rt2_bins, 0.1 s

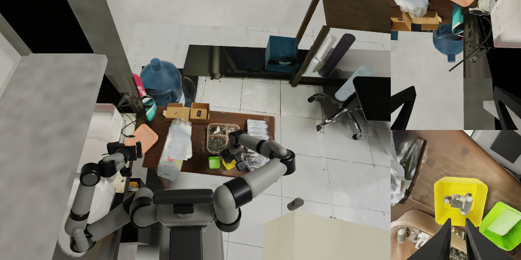R 321 -227 67, -2 -5 -100, -51 86 -3, 16. L 277 252 379, 79 1 -62, -1 100 0, 89. Camera -145 -37 1281, 47 0 -88, -1 -100 0

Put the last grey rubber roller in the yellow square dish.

0 128 127 128 128 128 128 208 128 128 128 128 128 128 2
